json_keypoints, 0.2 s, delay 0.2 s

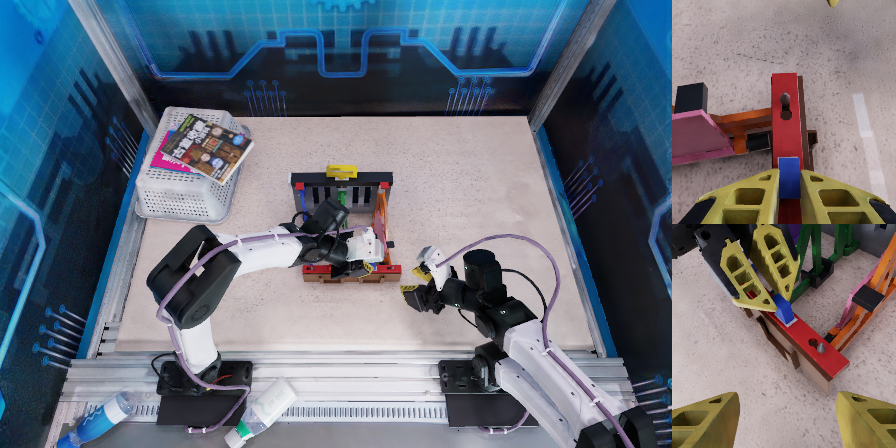R 188 -147 107, 45 72 -53, 78 -61 -16, 48. L 240 -56 80, -2 -74 -68, -100 4 -2, 9. Camera -151 12 970, 49 1 -87, 0 -100 -1
{"right": {"points": [133.4, -233.0, 170.1, 161.4, -126.3, 111.9, 214.2, -167.6, 101.2]}, "left": {"points": [242.0, 32.7, 160.8, 225.4, -55.1, 79.4, 254.4, -56.3, 80.0]}}

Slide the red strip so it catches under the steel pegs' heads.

{"right": {"points": [133.4, -233.0, 170.1, 161.1, -126.1, 111.9, 214.4, -167.8, 101.1]}, "left": {"points": [237.0, 51.6, 162.2, 224.9, -33.6, 78.0, 244.9, -34.1, 78.0]}}
